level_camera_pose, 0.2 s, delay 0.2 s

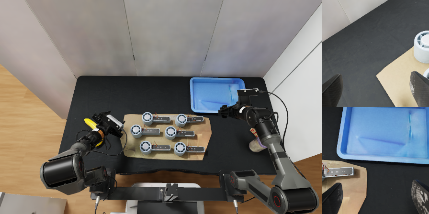R 317 781 394, -7 84 54, 100 3 7, 79. L -220 875 393, 37 51 78, 80 24 -54, 80. Camera 1013, 0 89 46, 100 0 0
R579695348493584554600503507079 L445719348537551578580524446080

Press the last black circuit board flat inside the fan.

R580691349494580559600502507080 L432712349505556583594527477080
